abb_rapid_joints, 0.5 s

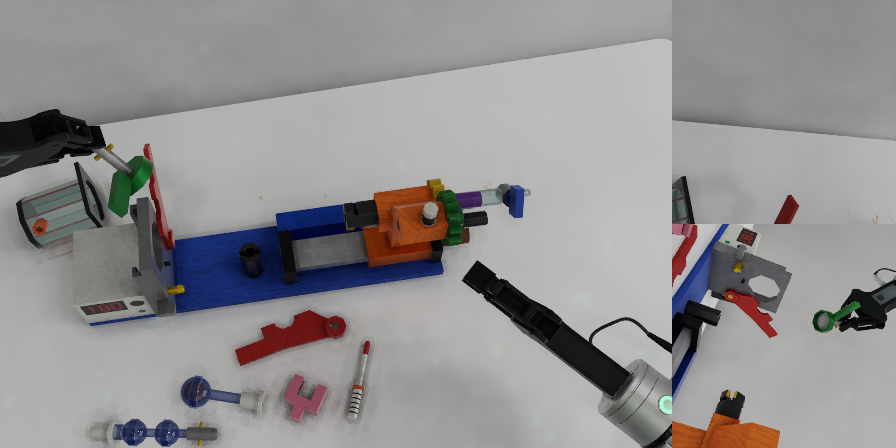R joints 5 100 23 53 34 70 72, 337 -105 195, 73 67 11, -32 19 93, 47. L joints -39 -67 -66 -62 66 -58 2, 491 213 249, 42 -60 -68, -10 -78 62, 9. Camera 110 55 785, 45 -7 -89, -15 -99 0
T_ROB_R: MoveAbsJ [5.1,100.0,22.8,52.9,34.5,70.3,72.3], vmax, fine, tool0;
T_ROB_R: g_MoveTo 47.3;
T_ROB_L: MoveAbsJ [-38.8,-66.5,-65.9,-61.7,65.5,-57.7,2.4], vmax, fine, tool0;
T_ROB_L: g_MoveTo 9.5;

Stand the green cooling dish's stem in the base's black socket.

T_ROB_R: MoveAbsJ [7.0,96.7,23.8,59.6,28.1,70.6,72.0], vmax, fine, tool0;
T_ROB_R: g_MoveTo 47.4;
T_ROB_L: MoveAbsJ [-24.6,-66.3,-69.3,-77.7,60.4,-51.6,-6.0], vmax, fine, tool0;
T_ROB_L: g_MoveTo 0.0;
